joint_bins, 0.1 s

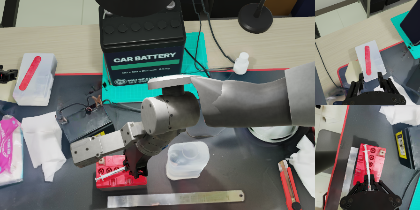R joints 97 17 -113 -105 64 44 26, 275 84 110, -11 34 -94, 95 30 0, 5. L joints 60 106 -42 -97 -97 35 -2, 495 369 145, 53 -21 -82, -33 -94 3, 33. Camera 121 22 823, 38 -1 -92, -2 -100 0

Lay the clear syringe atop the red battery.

127 128 128 129 127 127 128 0 128 128 128 128 128 128 128 119
